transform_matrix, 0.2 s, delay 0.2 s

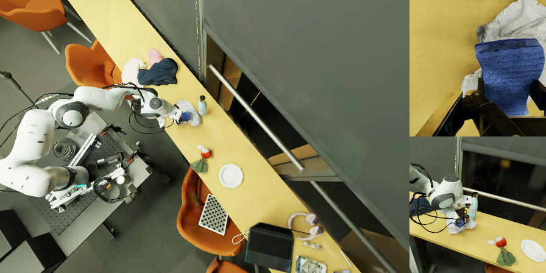R 732 -113 107, 28 -12 -95, 47 88 2, 58. Camera 551 -551 1352, 16 17 -97, 72 -70 -1
matrix: -0.840 0.465 0.278 0.732 0.449 0.885 -0.123 -0.113 -0.303 0.021 -0.953 0.107; gripper: 0.058

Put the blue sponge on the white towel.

matrix: -0.871 0.416 0.260 0.765 0.397 0.909 -0.124 -0.068 -0.288 -0.005 -0.957 0.087; gripper: 0.018
